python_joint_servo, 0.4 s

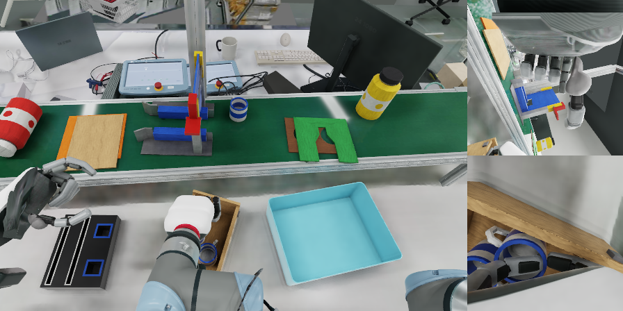R joints 14 -40 91 -97 -318 -245, 455 74 68, 2 1 -100, 99 12 2, 3, tips -25 110 199, -22 129 203, -33 93 138, -54 91 136, -77 93 132. L joints -21 -84 -100 -218 309 -135, 434 275 320, 3 -100 0, 96 3 26, 68, tips 5 85 205, 6 173 204, 21 107 130, 41 110 127, 63 116 119. Camera 182 11 825, 56 -6 -83, -4 -100 5
right.servo_j([0.242, -0.691, 1.593, -1.696, -5.550, -4.272])
right.gripper.move(0.003)
right.move_thumb(-0.025, 0.110, 0.199)
right.move_index(-0.022, 0.129, 0.203)
right.move_middle(-0.033, 0.093, 0.138)
right.move_ring(-0.054, 0.091, 0.136)
right.move_little(-0.077, 0.093, 0.132)
left.servo_j([-0.366, -1.467, -1.749, -3.800, 5.395, -2.364])
left.gripper.move(0.068)
left.move_thumb(0.005, 0.085, 0.205)
left.move_index(0.006, 0.173, 0.204)
left.move_middle(0.021, 0.107, 0.130)
left.move_ring(0.041, 0.110, 0.127)
left.move_little(0.063, 0.116, 0.119)

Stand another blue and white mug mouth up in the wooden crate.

right.servo_j([0.237, -0.698, 1.551, -1.656, -5.552, -4.265])
right.gripper.move(0.000)
right.move_thumb(-0.025, 0.109, 0.199)
left.gripper.move(0.075)
left.move_index(0.006, 0.172, 0.204)
